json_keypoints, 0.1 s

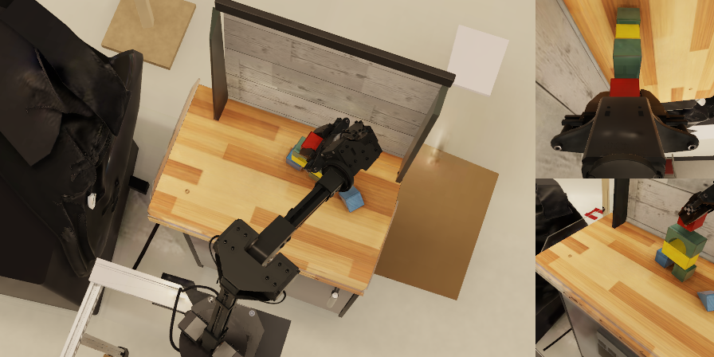R 342 -52 127, 14 47 -87, -96 26 -1, 29. Camera -69 -110 1442, 25 8 -97, 31 -95 0
{"arm": {"points": [325.1, -109.0, 231.5, 365.6, -58.6, 127.5, 318.2, -45.6, 126.9]}}

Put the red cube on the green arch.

{"arm": {"points": [321.9, -109.9, 222.3, 348.5, -56.5, 117.7, 329.3, -51.0, 117.5]}}
